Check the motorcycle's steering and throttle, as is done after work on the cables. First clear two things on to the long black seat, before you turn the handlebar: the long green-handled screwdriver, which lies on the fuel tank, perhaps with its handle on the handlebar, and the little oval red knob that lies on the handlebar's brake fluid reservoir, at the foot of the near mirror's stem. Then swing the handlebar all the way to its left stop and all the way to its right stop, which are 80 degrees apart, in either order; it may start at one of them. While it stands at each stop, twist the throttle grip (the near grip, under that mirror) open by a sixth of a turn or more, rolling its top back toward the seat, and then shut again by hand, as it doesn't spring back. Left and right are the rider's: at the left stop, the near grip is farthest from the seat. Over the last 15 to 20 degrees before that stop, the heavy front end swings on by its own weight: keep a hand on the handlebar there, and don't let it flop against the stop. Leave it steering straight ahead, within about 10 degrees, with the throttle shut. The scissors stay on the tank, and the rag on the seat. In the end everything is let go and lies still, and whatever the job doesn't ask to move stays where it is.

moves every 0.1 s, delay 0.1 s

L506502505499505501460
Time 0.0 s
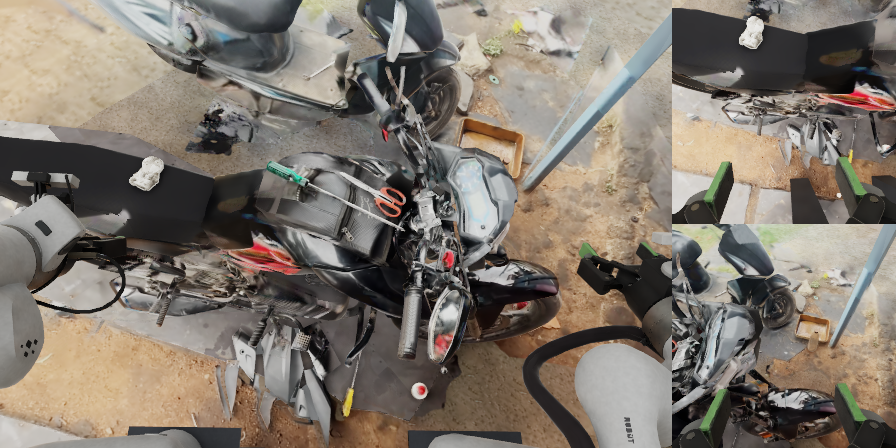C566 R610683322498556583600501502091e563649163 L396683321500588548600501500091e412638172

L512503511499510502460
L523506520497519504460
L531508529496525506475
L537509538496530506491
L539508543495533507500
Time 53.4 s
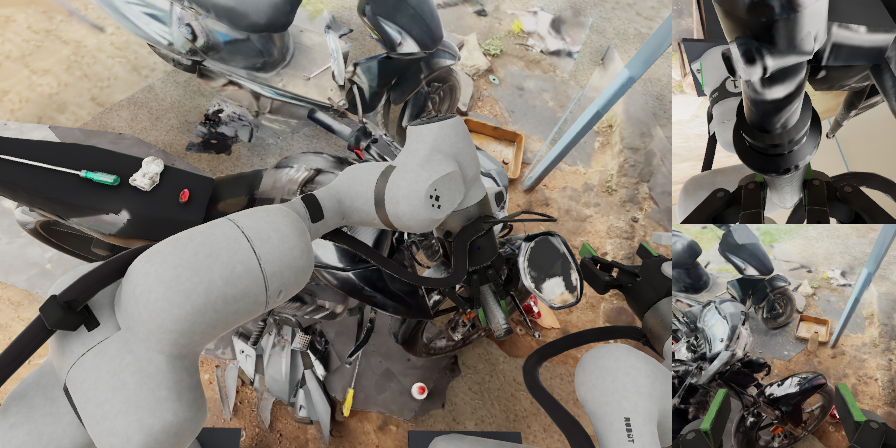C566 R610683322498556583600501502091e563649163 L558696291533570437594477524030e441624264

L399535478511527505490
L400535486511526505490
L401535492511526505490
L402535500511525504490
L404534506511525504490
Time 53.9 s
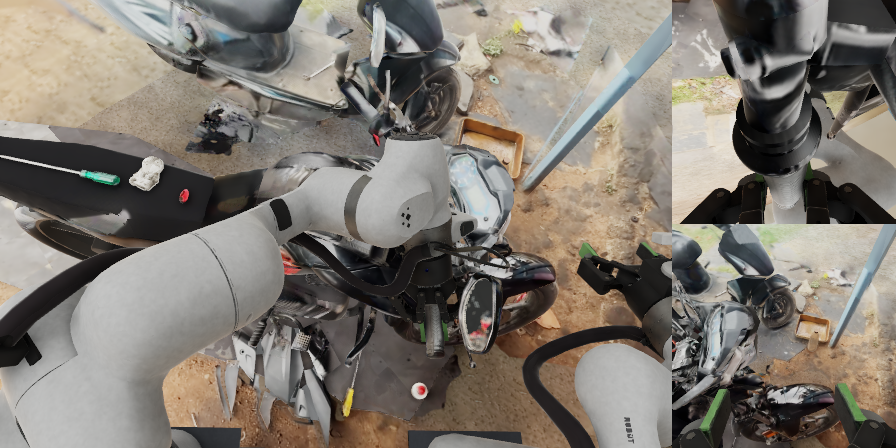C566 R610683322498556583600501502091e563649163 L534704287514577438596475492030e434618257

L406534512512524504490
L408533518512523504490
L411533525512523503490
L414532530512523502490
L418531535513523501490
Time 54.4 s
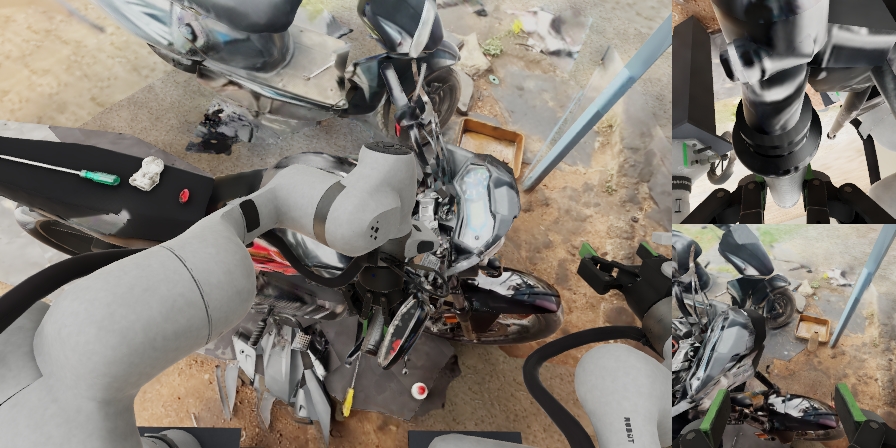C566 R610683322498556583600501502091e563649163 L510713290497583444588476460030e429616253

L423529540513523501490
L430527543513521500490
L437525545513520499490
L447521543512517498490
L456518540511514498490
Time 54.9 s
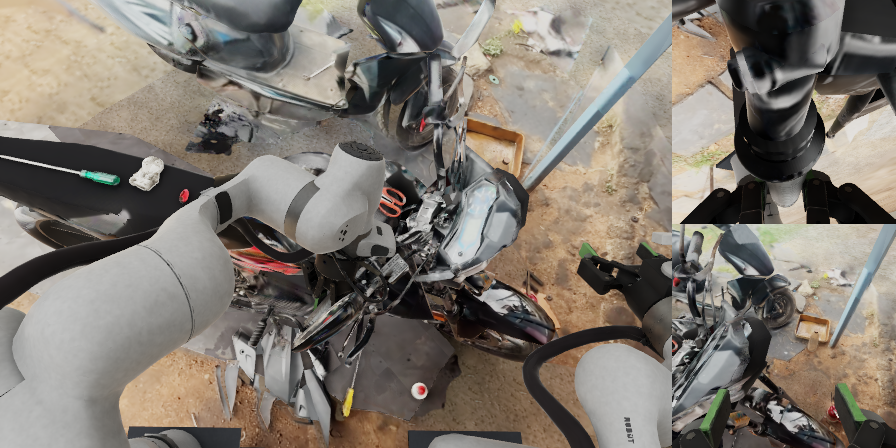C566 R610683322498556583600501502091e563649163 L488722303483588455572480433030e426615252

L466514534510511498490
L473511529509509498490
L480508524509506499490
L484506521508505499490
L487505518507504499490
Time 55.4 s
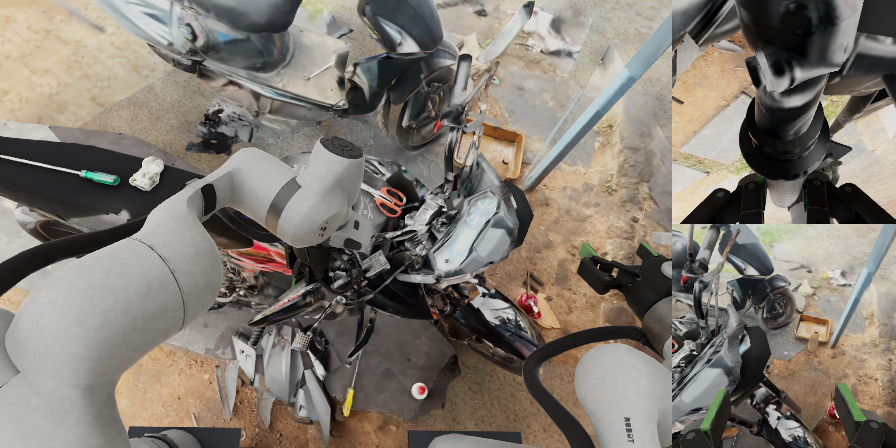C566 R610683322498556583600501502091e563649163 L479726312478590463561483422030e425615252

L488504517507504499490
L488504517507503499490
L487505519507503499490
L485506523508502500490
L482507526508502501490
L482507526508502501490
L483507526508502501490
L490504516506503499490
L497501506504503497490
L497501506504503497490
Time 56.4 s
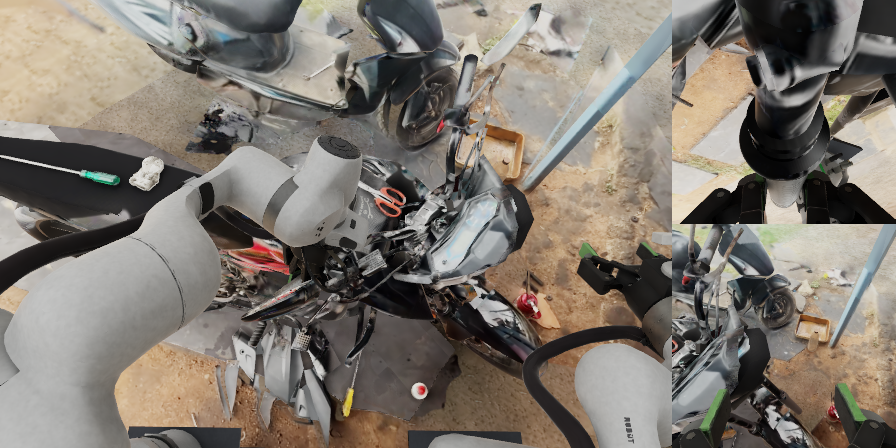C566 R610683322498556583600501502091e563649163 L478726314478591464559484421030e425615252

L497501506504502497490
L497501506504502498490
L497501506504502498490
L497501506505502498490
L497501506505502498490
L497501506505502498490
L497501506505502498490
L497501506505502498490
L497501506505501498490
L497501506505501498490
L497501506505501498490
L497501506505501498490
L497500505501502495490
L498500505497503492490
L499500503490504486490
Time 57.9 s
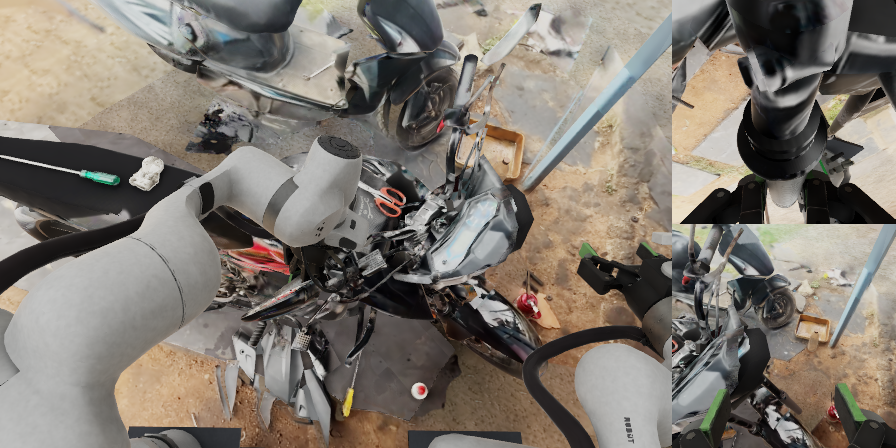C566 R610683322498556583600501502091e563649163 L478726313479591464557482420030e425615253

L499499502484504482490
L499499501478505480490
L499498501475505480490
L499497501474506480490
L499497501473506479490
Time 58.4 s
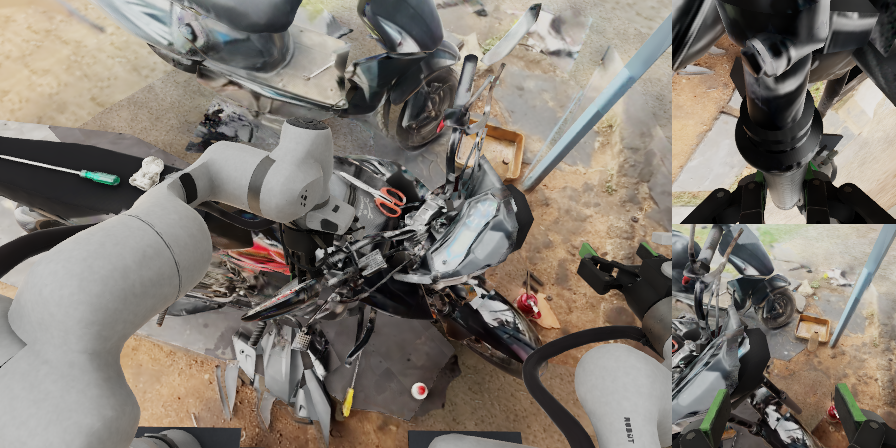C566 R610683322498556583600501502091e563649163 L479726312496582442545450426030e425617261

L498496501473506479490
L498496501473506479490
L498496501473506479490
L497496502473506479490
L497495502473505479490
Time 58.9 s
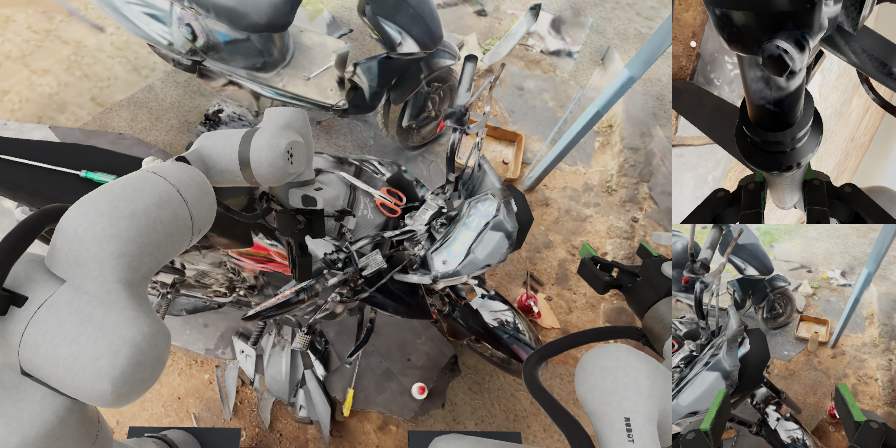C566 R610683322498556583600501502091e563649163 L480724311509556418523418447030e427626277

L496495502473505479490
L496495503474505480490
L496495503474505480490
L496496504478504484490
L495497504482503487490
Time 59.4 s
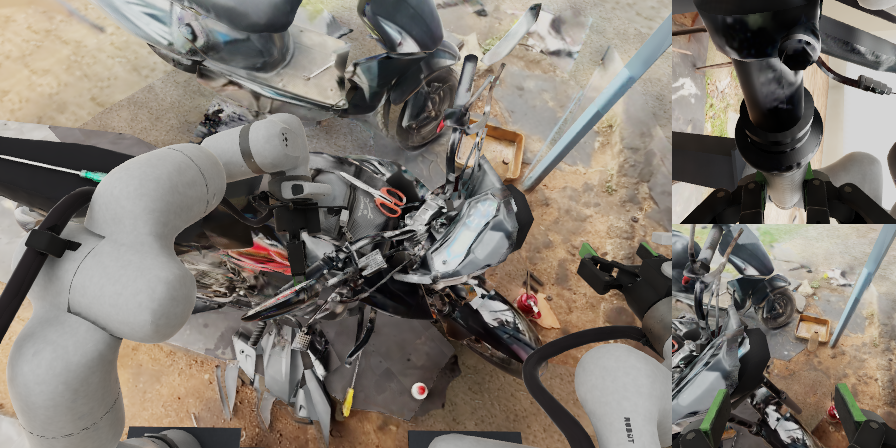C566 R610683322498556583600501502091e563649163 L480722310513523403497403477030e427638291

L495499504489502492490
L496500505495500497490
L496501505
L496501505
L496501505
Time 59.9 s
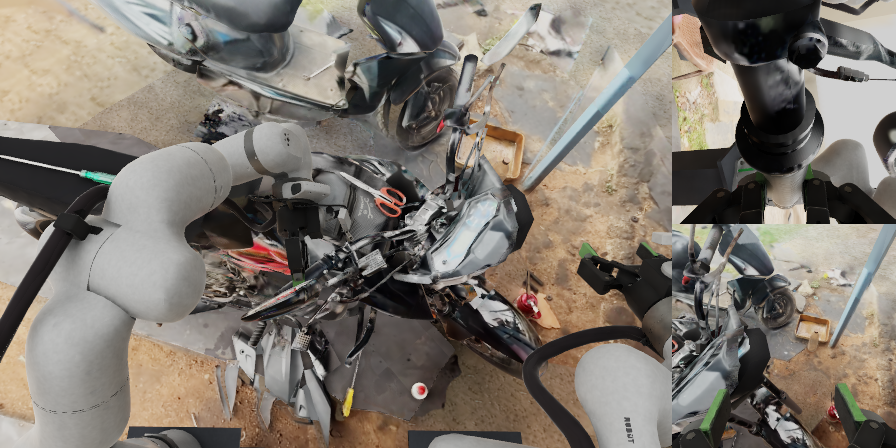C566 R610683322498556583600501502091e563649163 L480721310511512401490401487030e427644296

L496501505
L496501505
L496501505
L496501505
L496501505
L496501505
L496501505
L496501505
L496502505504498503490
L496503505508497506490
L496505506515496512490
L496506506522494517490
L496508507529493522490
L495508507533492524490
L495508508534492525490
L495508508534492524490
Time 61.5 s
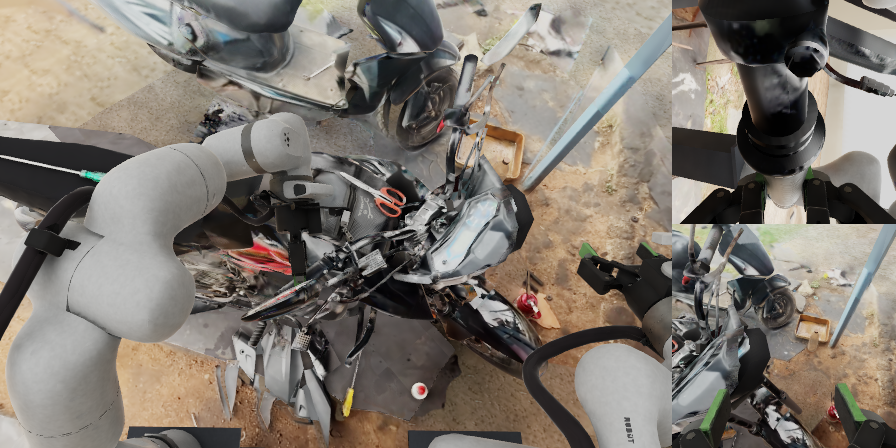C566 R610683322498556583600501502091e563649163 L480723310510538408510408463030e427634287

L494508509534492523490
L494507509533492523490
L494507510533492522490
L494506510533492522490
L493506510533493521490
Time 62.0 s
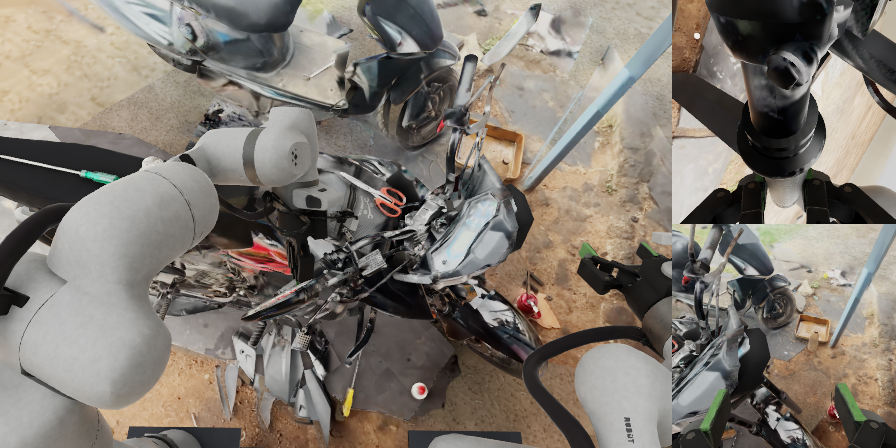C566 R610683322498556583600501502091e563649163 L479725311501569427535432436030e427622270

L493505510533493521490
L493504511532493520490
L493504511532494520490
L493503510527495516490
L494502509523496513490
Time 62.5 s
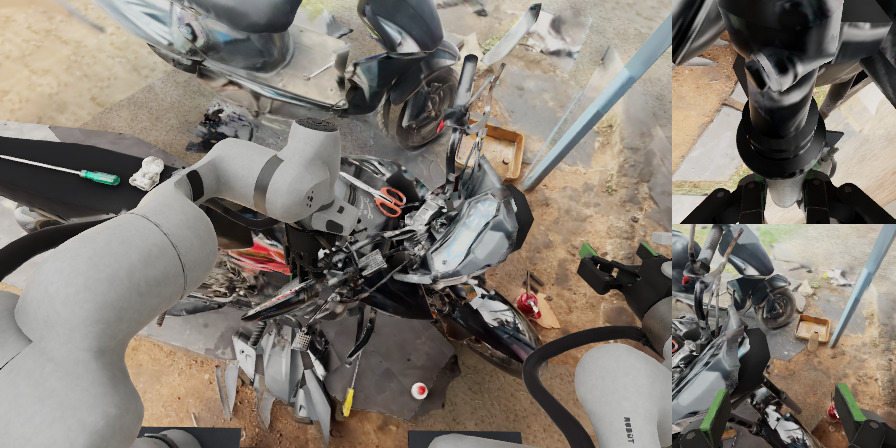C566 R610683322498556583600501502091e563649163 L478726313485587454553467422030e425616257

L499500503515498506490
L503498497509499502490
L511495489504498499490
L518492481502497498490
L530487471500492498490
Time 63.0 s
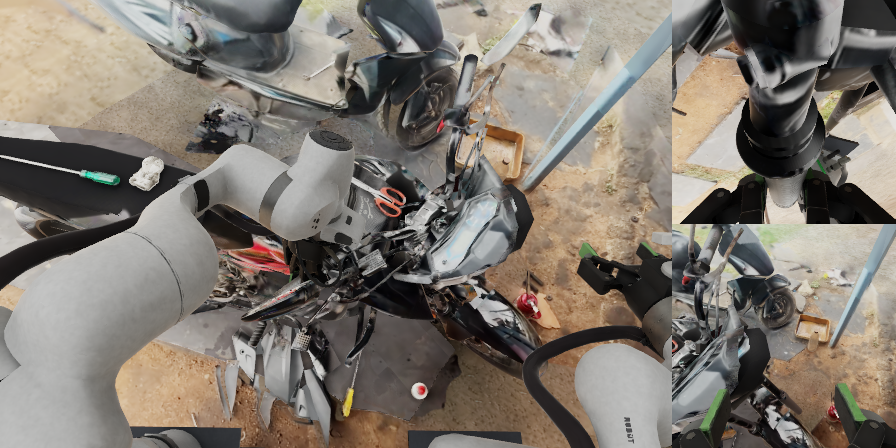C566 R610683322498556583600501502091e563649163 L478726313481590460556476420030e425615253

L541482460498486499490
L554477452495480499490
L563474447494477499490
L568472449493476499490
L570472454493476498490
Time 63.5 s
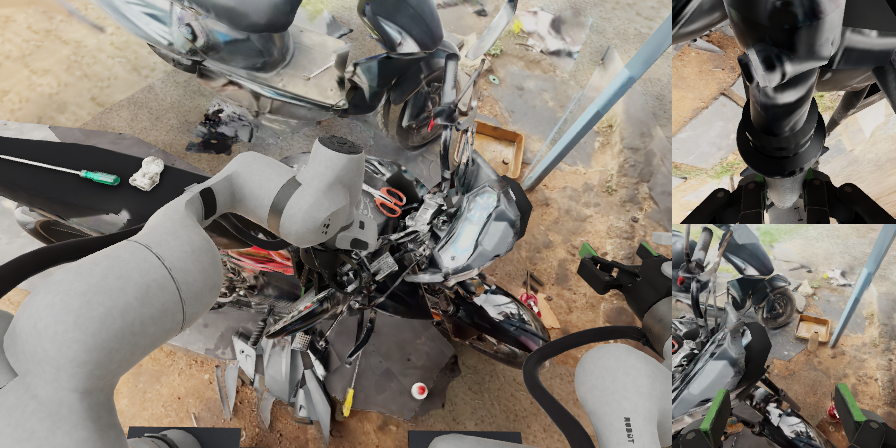C566 R610683322498556583600501502091e563649163 L489722303487587453571475434030e425614251

L571472460493477498490
L571472465493478498490
L569473471493479498490
L568473475493479499490
L562476481493482499490
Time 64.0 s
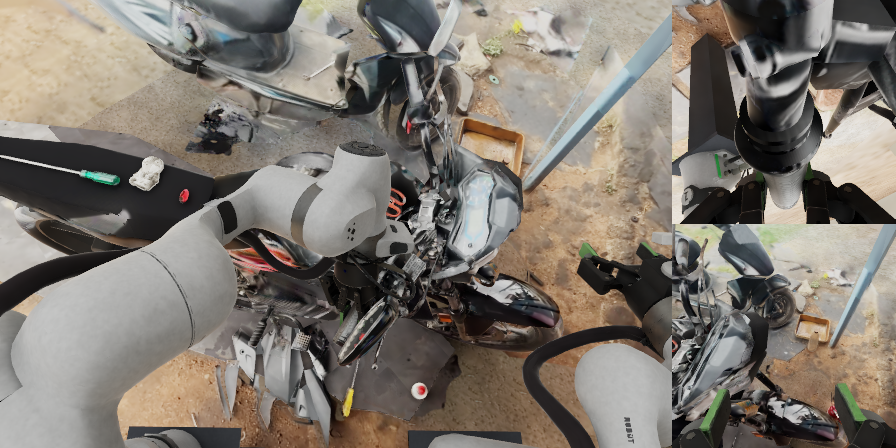C566 R610683322498556583600501502091e563649163 L508714291501583444586471459030e427615251

L556478486494484499490
L546482490495487499490
L537486493496490499490
L518493496498494500490
L502499499500497502490
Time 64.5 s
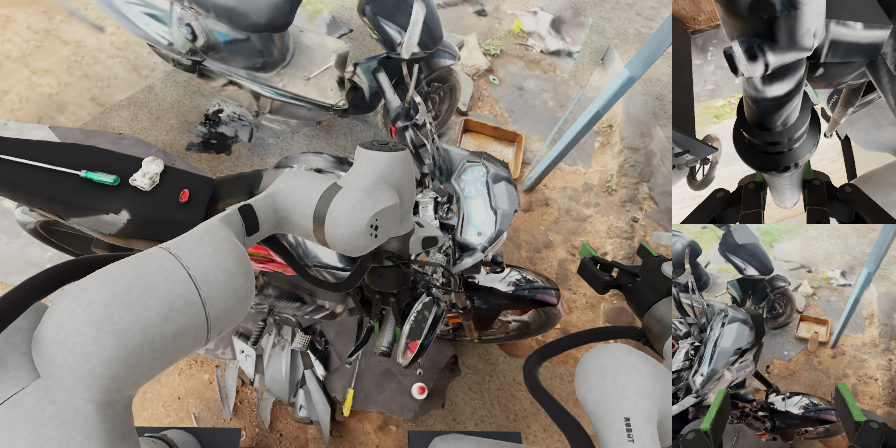C566 R610683322498556583600501502091e563649163 L521709288509580440592471475030e430616253

L497500499
L497501499
L497501499
L497501499
L497501499
L497501499
L497501499
L497501499
L497501499
L497501499
L497501499
L497501499
L497501499
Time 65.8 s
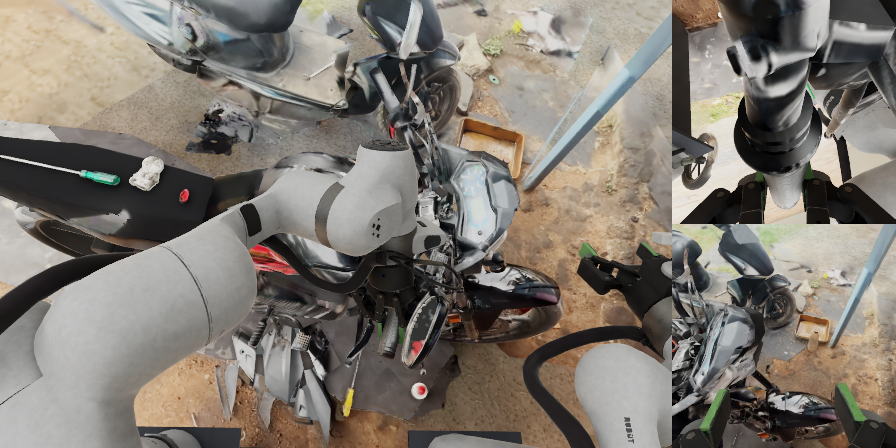C566 R610683322498556583600501502091e563649163 L521709288509580440593471476030e430616253

L498500499501500500528
L500499499501501500528
L500499499501501499528
L499499499501501499520
L498499499500501499507
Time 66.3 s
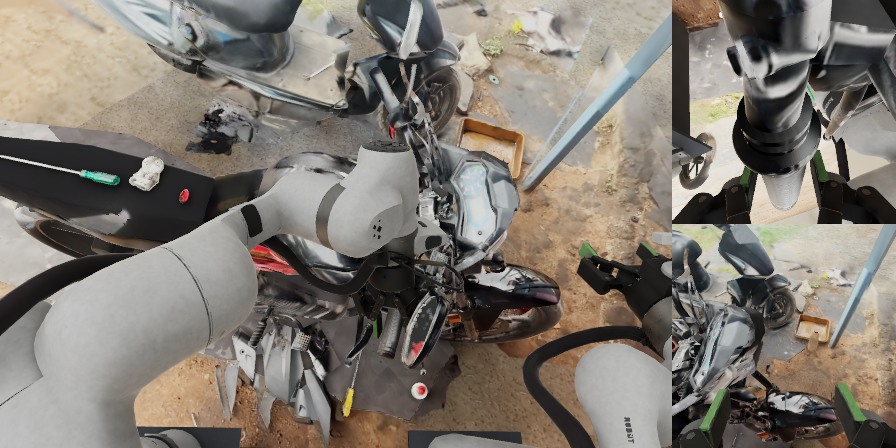C566 R610683322498556583600501502091e563649163 L522709288509580441593472477058e430616253

L497498499
L497498499
L498498499
L498498499
L498498499
hold
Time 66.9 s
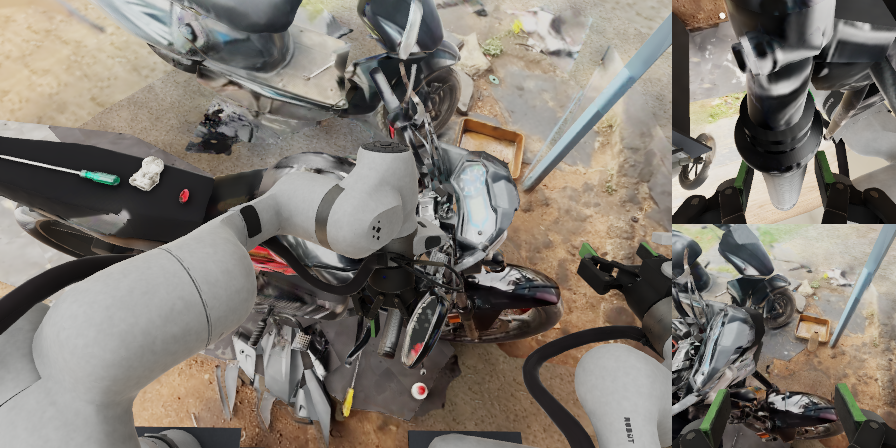C566 R610683322498556583600501502091e563649163 L522709288509580441593472477058e430616253

L499499499499502498500
L500500499499501497500
L501499499498500495500
L502499499498499493500
L504497499497499490508
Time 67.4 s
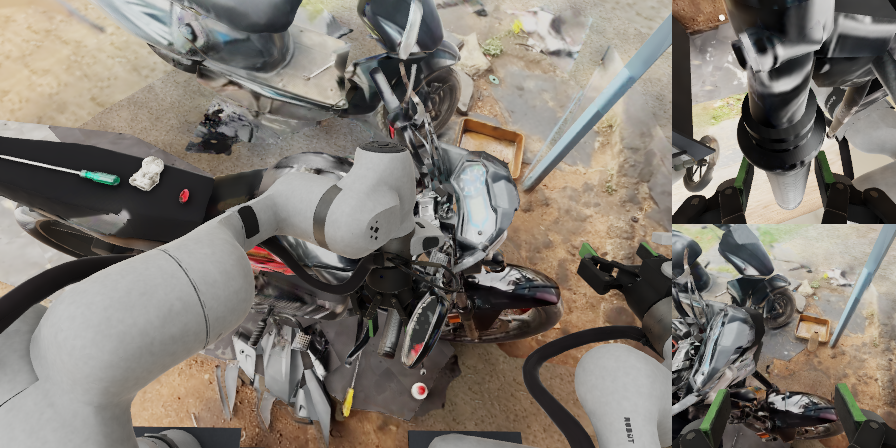C566 R610683322498556583600501502091e563649163 L521709288510580441592470474058e429615252

L505497499496498488508
L506497499496497487511
L506498500496497486500
L506498500497497486500
L506498500497497486500
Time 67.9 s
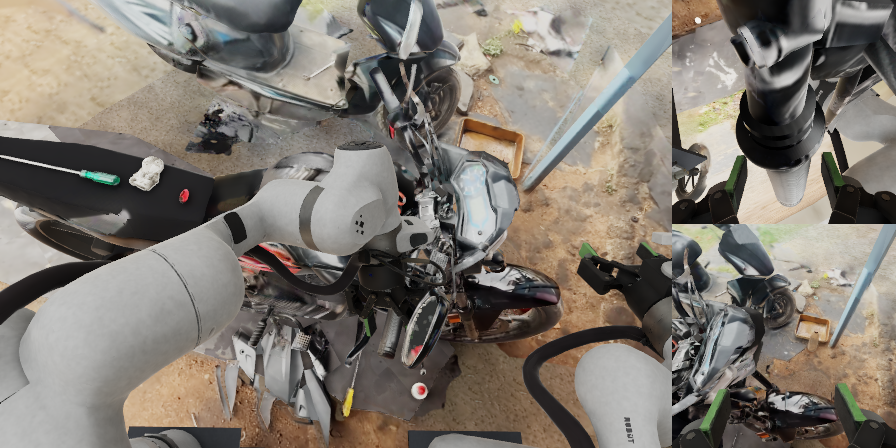C566 R610683322498556583600501502091e563649163 L521709287521575437586456476070e427615251

L505496502497496487500
L504493504496496487500
L500485512496497487500
L496478520496497487500
L487467530497497489500
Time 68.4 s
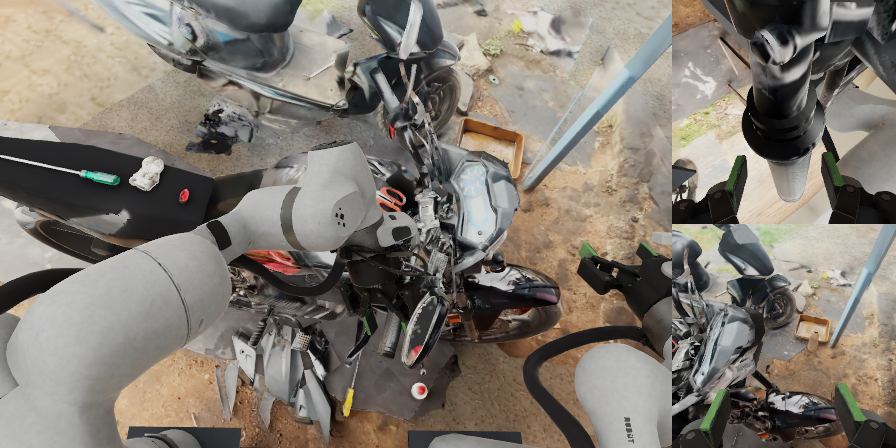C566 R610683322498556583600501502091e563649163 L521707289532569435579443479069e425614250

L481458538497498491500
L479453543497498493500
L479452544497499494500
L485463537497499496500
L489473529498500497500
